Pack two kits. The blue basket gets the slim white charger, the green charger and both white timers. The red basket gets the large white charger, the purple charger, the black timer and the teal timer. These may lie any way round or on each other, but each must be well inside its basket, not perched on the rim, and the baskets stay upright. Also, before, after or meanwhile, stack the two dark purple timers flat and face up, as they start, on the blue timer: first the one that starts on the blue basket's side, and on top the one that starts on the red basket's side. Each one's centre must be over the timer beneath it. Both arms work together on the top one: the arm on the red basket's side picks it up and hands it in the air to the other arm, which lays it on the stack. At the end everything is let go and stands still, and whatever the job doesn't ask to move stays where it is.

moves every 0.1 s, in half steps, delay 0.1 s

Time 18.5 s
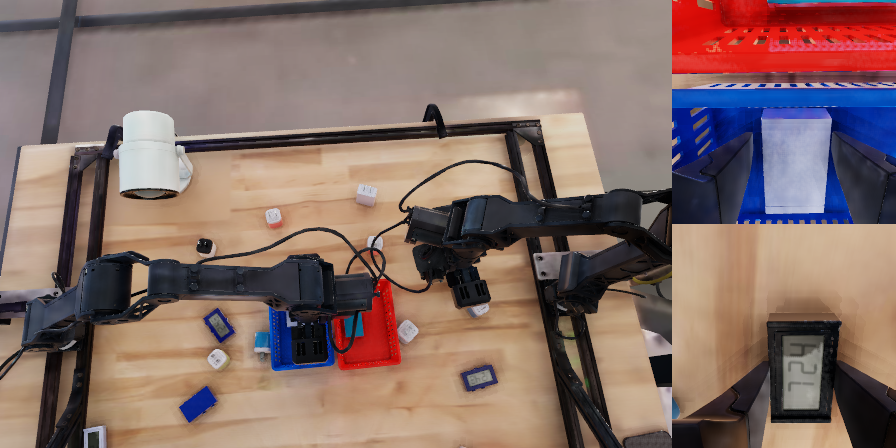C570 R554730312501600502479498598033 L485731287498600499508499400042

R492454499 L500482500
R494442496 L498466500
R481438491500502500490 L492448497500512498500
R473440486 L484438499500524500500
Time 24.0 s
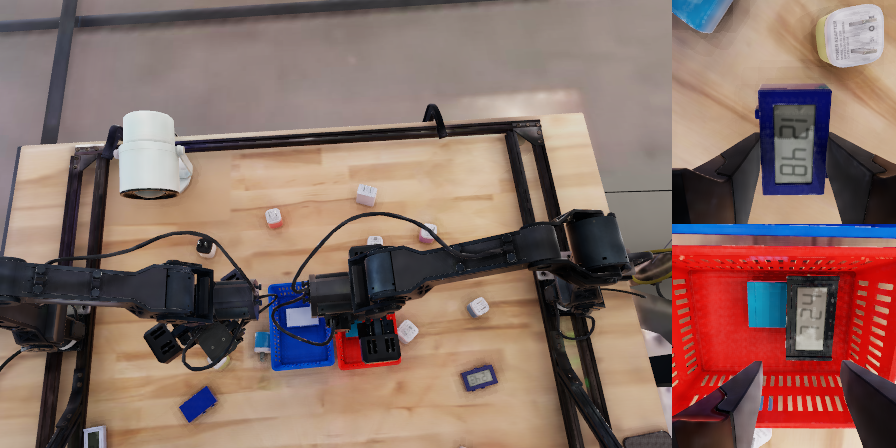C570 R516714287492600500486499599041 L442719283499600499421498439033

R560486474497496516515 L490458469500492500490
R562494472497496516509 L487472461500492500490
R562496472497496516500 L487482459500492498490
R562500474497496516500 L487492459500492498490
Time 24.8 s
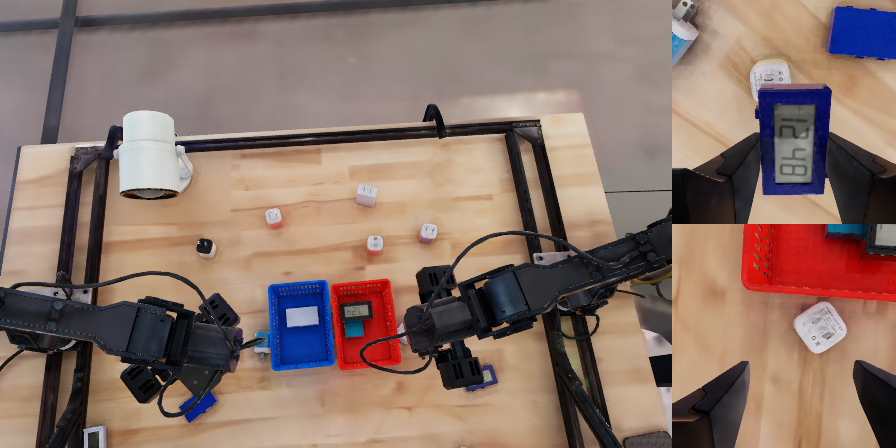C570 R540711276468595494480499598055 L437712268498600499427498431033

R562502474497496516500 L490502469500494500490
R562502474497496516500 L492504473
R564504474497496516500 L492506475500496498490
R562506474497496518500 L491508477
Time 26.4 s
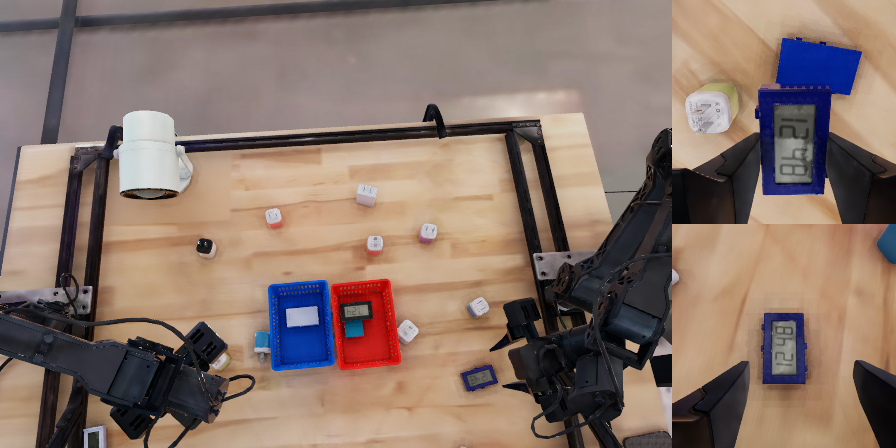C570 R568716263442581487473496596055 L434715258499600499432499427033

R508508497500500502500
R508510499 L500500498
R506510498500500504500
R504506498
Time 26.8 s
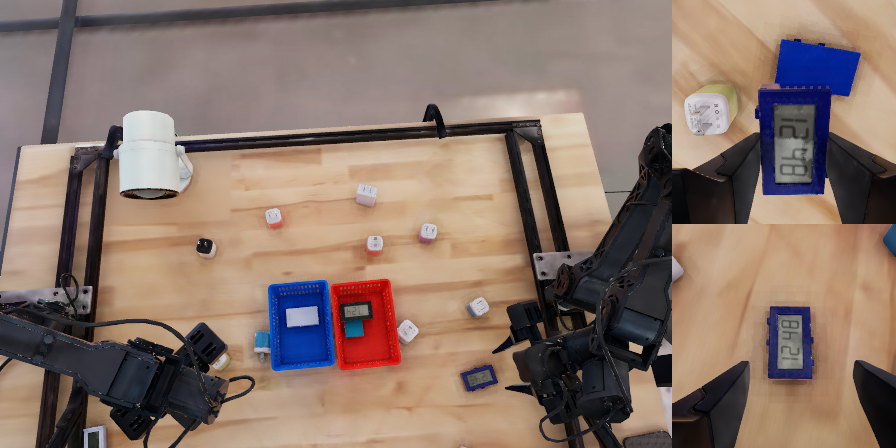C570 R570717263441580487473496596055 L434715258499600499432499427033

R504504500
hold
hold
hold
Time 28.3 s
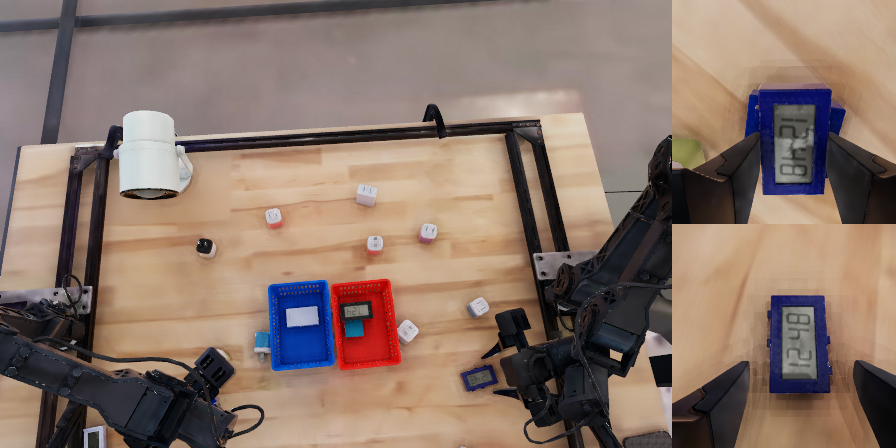C570 R567728261440579487474496596055 L436725249499600500432499427033

R498510500502502500460 L500508500500500500515
R500504500500500500460 L500502500500500502515
R500500500500500500460 L500500500500500500513
R500500500500500500468
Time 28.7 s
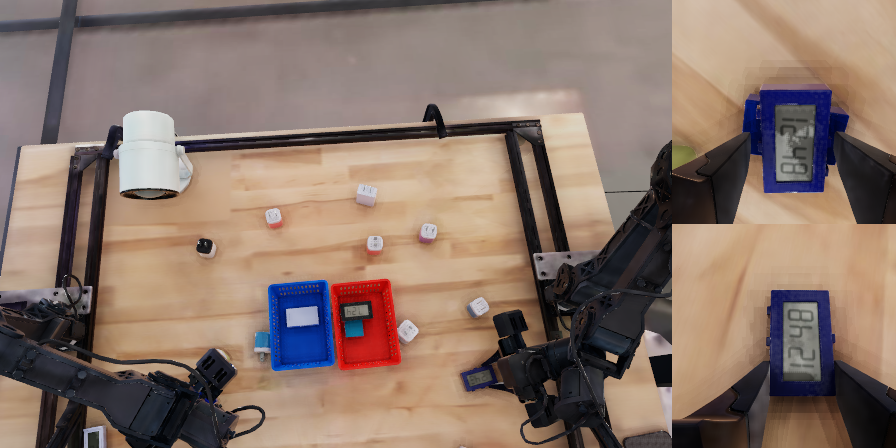C570 R567729261440579488474496597033 L436727249499600500432499427046

R500500498500500500468
R500500500500500500468
hold
hold
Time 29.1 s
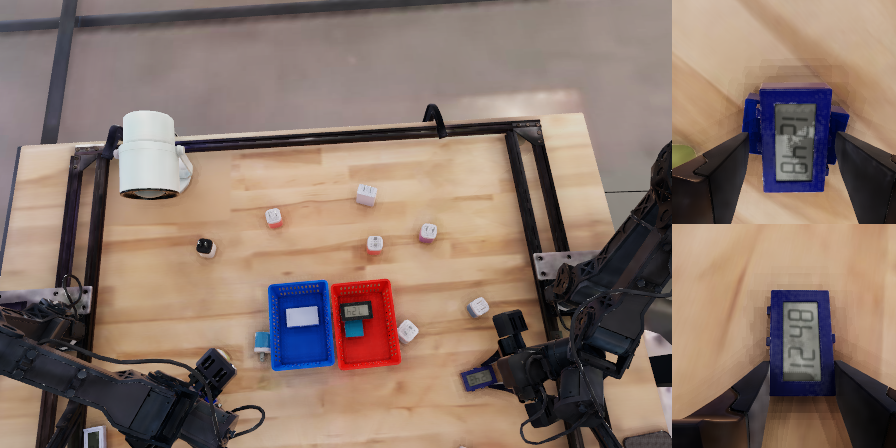C570 R567729261440579488474496596033 L436727249499600500432499427046

hold
R500486498 L500484498
R500472500 L500470500
R494454498 L504450498500496496500
R490442495 L506440498501492492500
R478440493500504500490 L516436497499484482500
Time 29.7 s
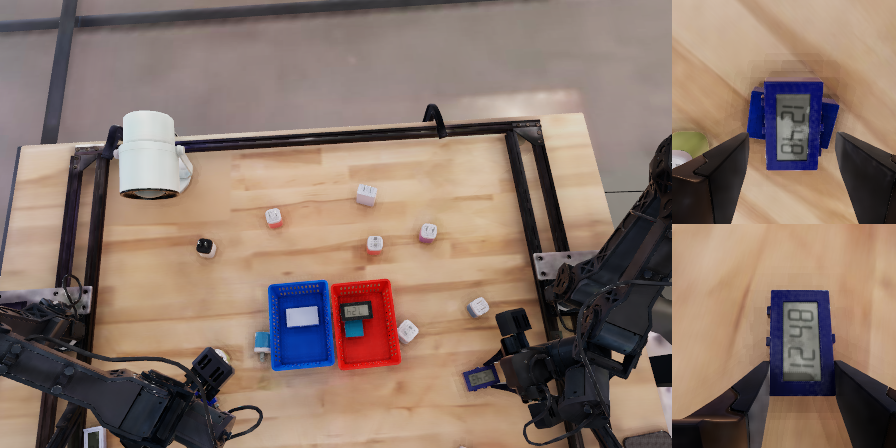C570 R566723261440579488474496597033 L437720249501600500433500426046

R468442492500506500490 L522440497500478476500
R455452489500508500490 L532444496498474472513
R449460485500506500490 L538448495498476472513
R441472484500506500490 L547460493496478474508
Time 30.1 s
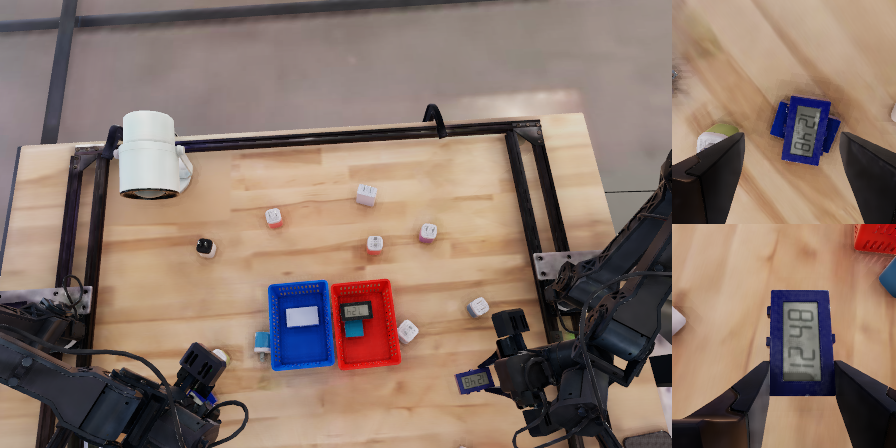C570 R559713259440579490479496598033 L442708248517599500445510417055

R437478482500506500490 L553466491496478474500
R435488484 L555476492494476476500
R435492482500506500490 L557482492494478476500
R435496480 L557490492492480475500
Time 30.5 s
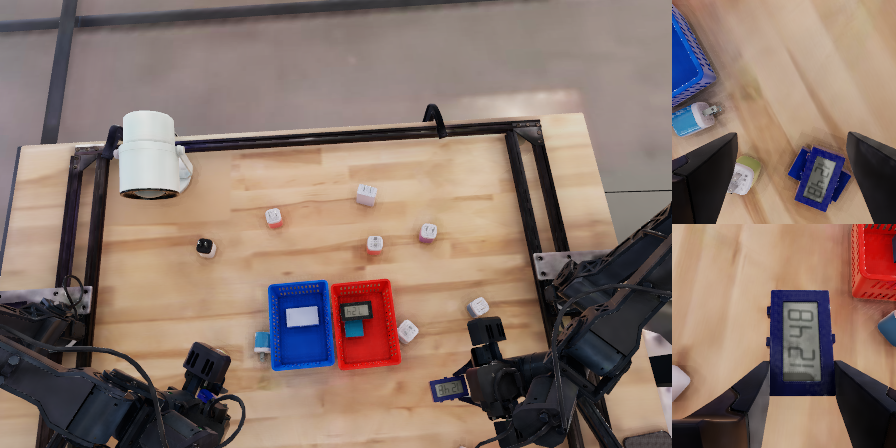C570 R545709255440580493482495598033 L454702246536593501463515408059

R433496480500506500490 L559494492492480475500
R433496482500506500490 L557496492492480475500
R433498484500506500490 L555498492492480475500
R435498482500506500490 L553500491491482477500
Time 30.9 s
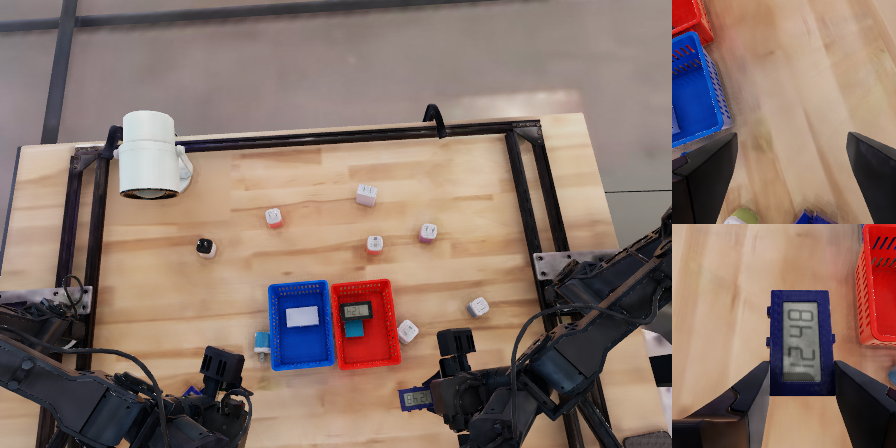C570 R534708252440580495486496599033 L464701245550587502477515404059

R435498482500506500490 L553498491489484477500
R435498482500506500490 L553500493489484477500
R433498482500506500490 L551498491489486479500
R461500489 L530500496493490487500
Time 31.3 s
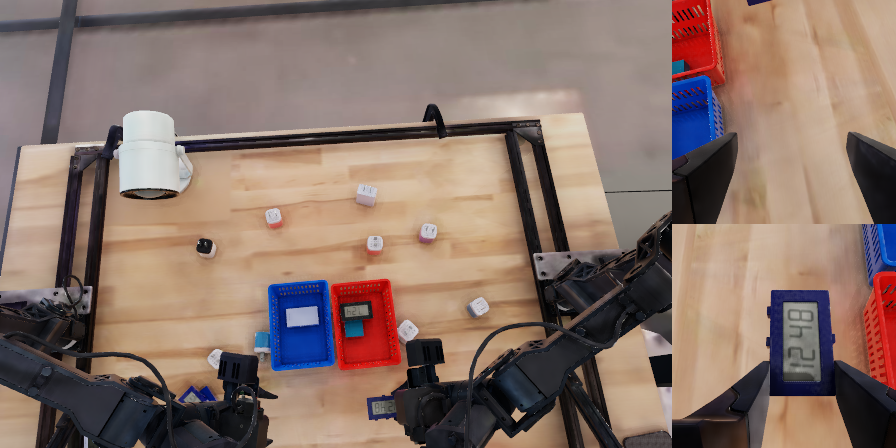C570 R521708248440580498491496599033 L475701243563578503490511401059

R465498490 L526500496493492489500
R463500490500504500490 L528498496493492487500
R459498489 L528500496493492487500
R476500494 L516500497497496492500
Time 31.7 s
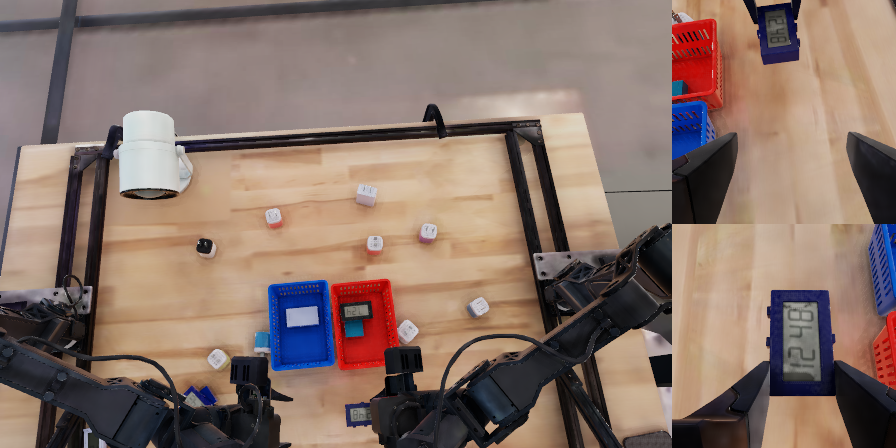C570 R513708246440580499493496600033 L481700242569572503497507400059

R482500495 L512502499496496494500
R480500495500502500490 L514504499496496496500
R478500495 L514502497496496496500
R482500495 L512500499498496496500
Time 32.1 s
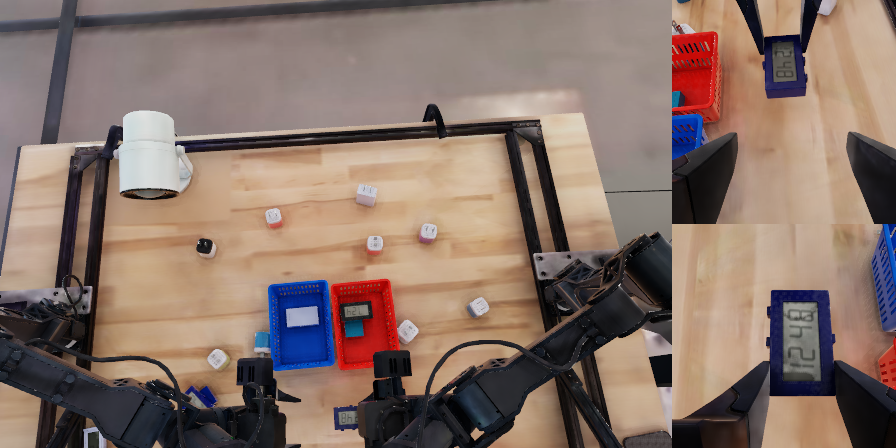C570 R508708245440580500494496600033 L485700242573569503501504400059

R486500497 L508500499498498496500
R490500497500502498490 L508502499498498496500
R490502497 L506502498
R490502497 L506502498498498498500
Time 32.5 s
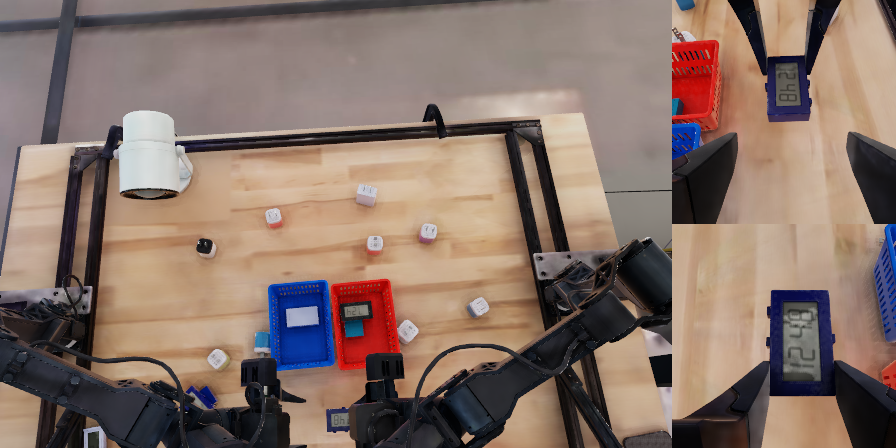C570 R506708244440580500495495600033 L486700241574567503502503400059

R490500497 L506502500
R492500497500502502490 L506500498498498498500
hold
hold
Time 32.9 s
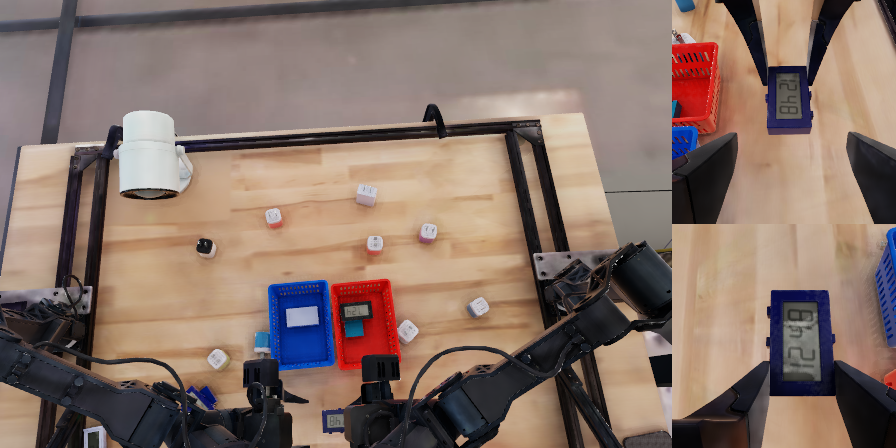C570 R504708244440580501496496600033 L487700241575566504503502400059

hold
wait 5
L510514501500500498500
L522522501498500494500
L532532502498500494500
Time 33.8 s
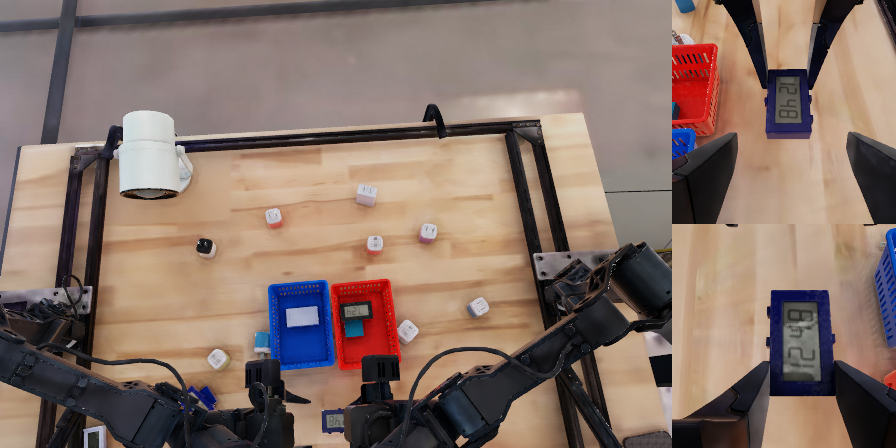C570 R504708244440580501496496600033 L489701241576565504504501400059

L536534502500500494500
L530528500
L526520502
L520512499
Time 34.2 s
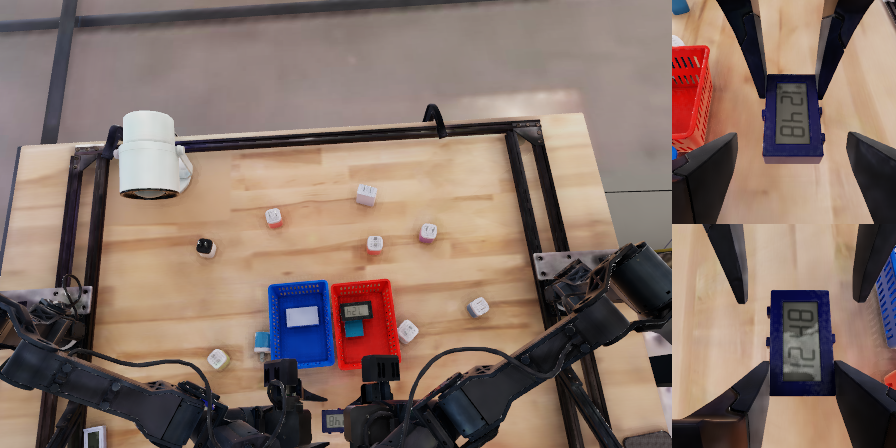C570 R504708244440580501496496600033 L495708242578562504504501400059

L514510499
L506506500498500500460
L502504498498500500460
L500500500500500500460
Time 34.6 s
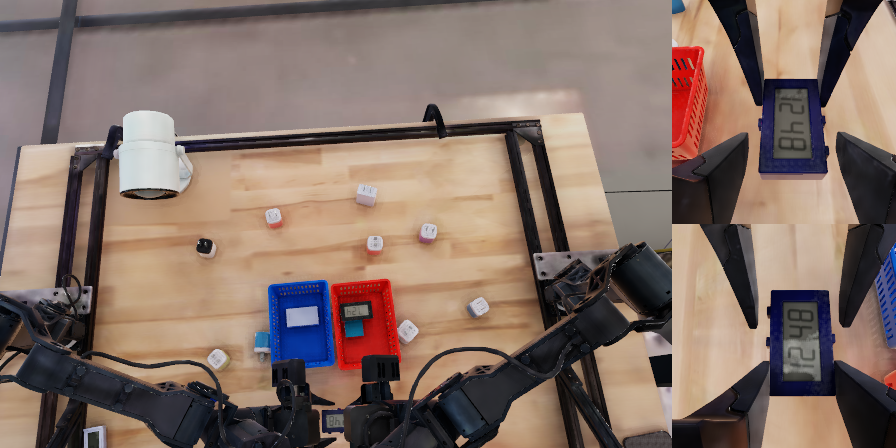C570 R504708244440580501496496600033 L497709242578562503504501400040

L500502500502500500468
L500500500500500500468
L500500500500500500468
hold
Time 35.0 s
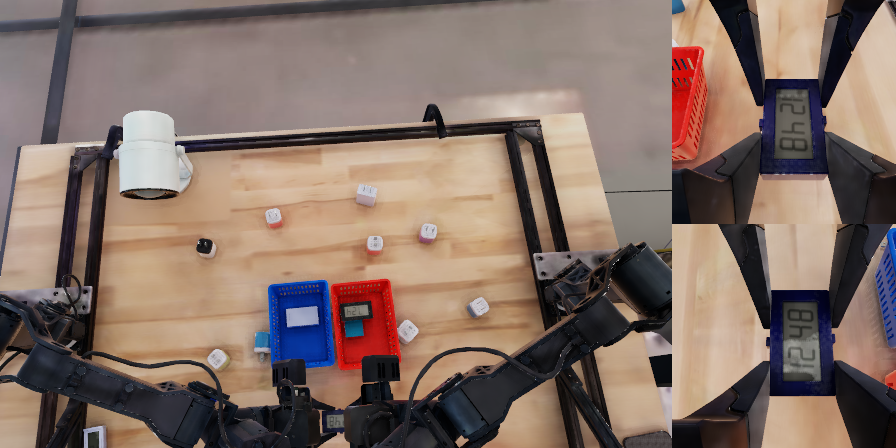C570 R505708243440580501496496600033 L497709242578562504504501400033

hold
R500500500500500500520
R498500502500500500520
R500500500500500500518
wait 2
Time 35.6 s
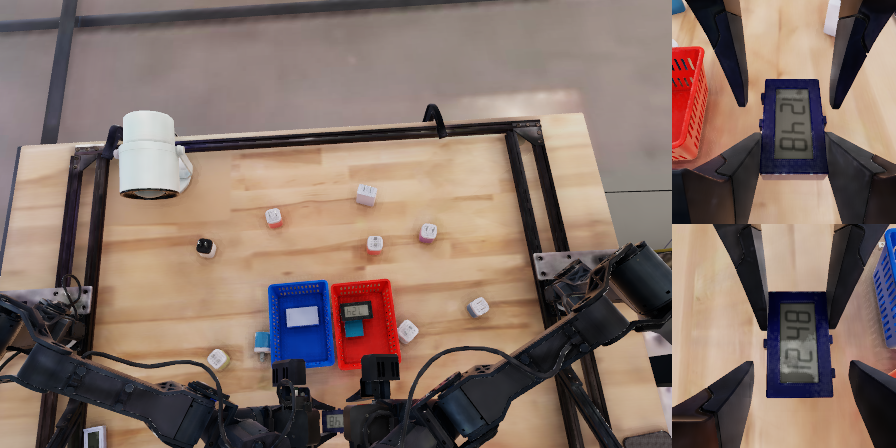C570 R504708244440580501496496600051 L497709242578562504504501400033

hold
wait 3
R508488501 L486500499
R518478501 L474500498
R534472496500500498500 L456502503
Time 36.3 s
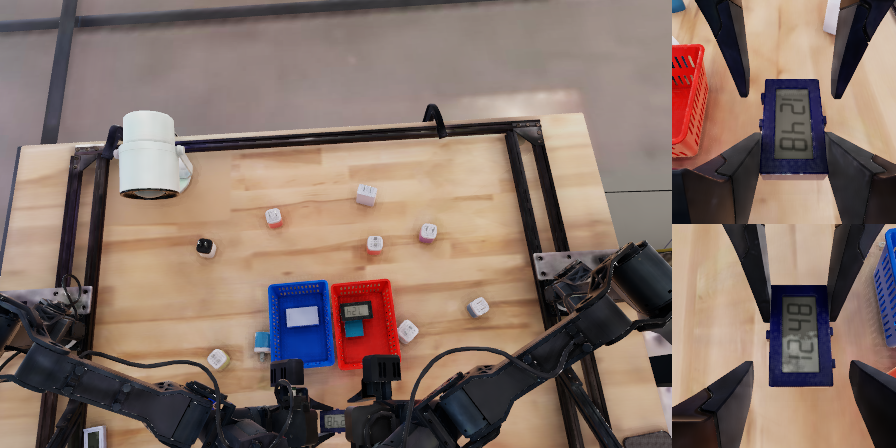C570 R506706244440580501495495600051 L495710242578562504504501400033

R547476493 L443502506
R557490488495508488500 L437502514502512504490
R561500484491514477500 L436504522501522508490
R561508482490518473495 L438504528501528510490
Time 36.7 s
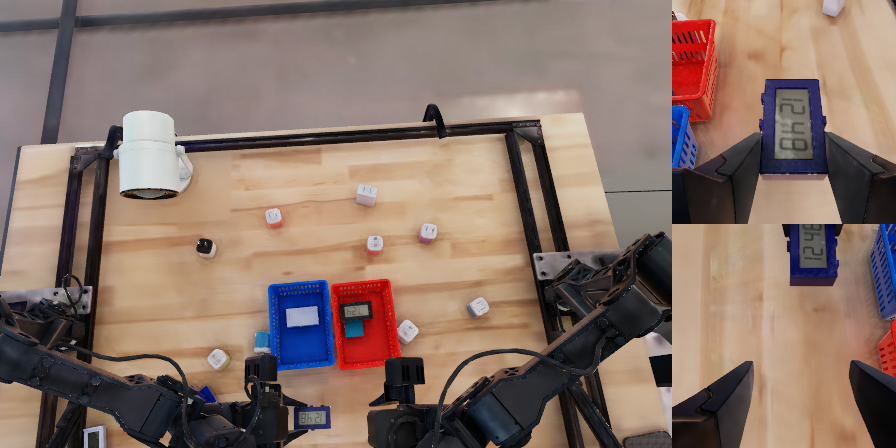C570 R516703242446584502500498600051 L483709244577564498497501400033

R559510480490518475495 L438506530503528508490
R557514480492518475500 L438506530502528506490
R558514478494518476500 L440506530502528506490
R557516480494518476500 L440504530500528504490
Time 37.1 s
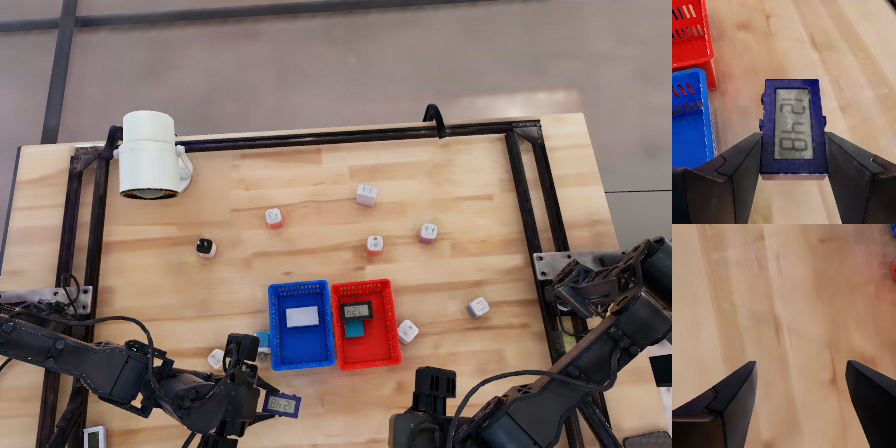C570 R526705238459591502511503599047 L472710249573567486480501402033

R555514480494518476500 L438506530500530504490
R553514481496518476500 L438506530500530502490
R553514479496518476500 L440504528500530502490
R553516481495518478500 L440504530500528500490
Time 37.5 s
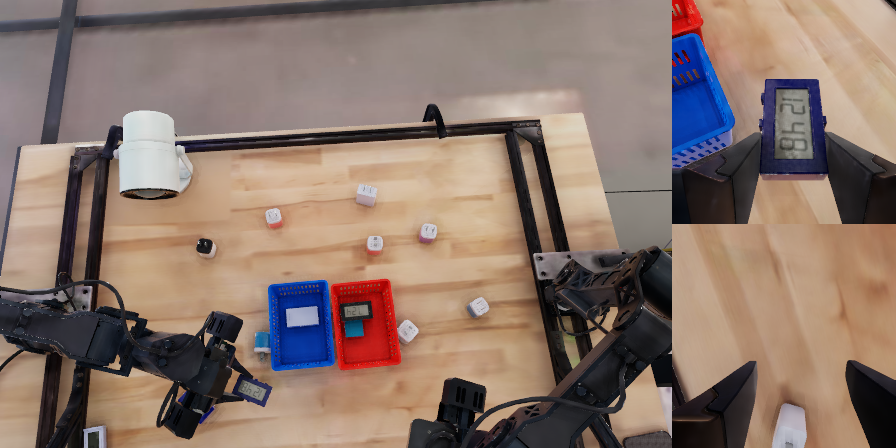C570 R538708234477597503526503596047 L458711256566569470458500409033

R553514481497518478500 L438504530498528500490
R533510490499510486500 L463502518498518500490
R527506490499510488500 L467502514498516498490
R529508490499510486500 L465500516498516496490
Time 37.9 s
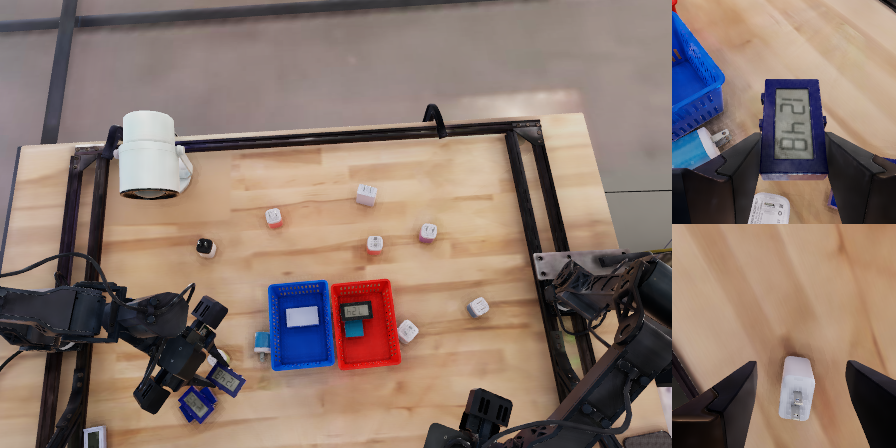C570 R545709231487599504535501594047 L450711260562568460446499416033

R531508488499512486500 L463504520498516498490
R520506493501506492500 L479502511500510498490
R514504495500506494500 L483500509498508498490
R514504495500506494500 L481500509498510498490
